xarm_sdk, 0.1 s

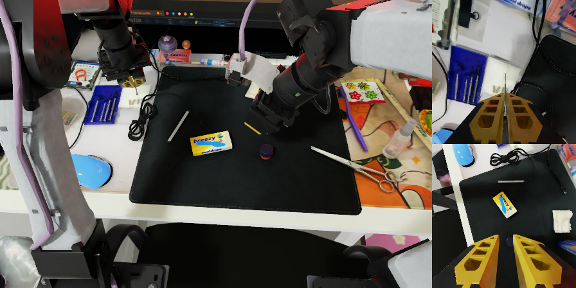R 275 -21 128, 14 51 -85, 95 -30 -2, 21. L 428 254 59, 19 5 -98, 36 -93 2, 3. Camera -81 3 544, 57 8 -81, 8 -100 -4
right.set_servo_cartesian([274.6, -21.0, 128.4, -178.7, -32.2, 72.0])
right.set_gripper_position(191)
left.set_servo_cartesian([427.9, 253.9, 59.0, 178.8, -11.0, 21.4])
left.set_gripper_position(31)

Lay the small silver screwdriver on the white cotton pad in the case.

right.set_servo_cartesian([274.7, -21.0, 128.5, -178.9, -32.2, 72.1])
right.set_gripper_position(195)
left.set_servo_cartesian([423.8, 258.5, 31.6, 180.1, -8.9, 22.3])
left.set_gripper_position(0)
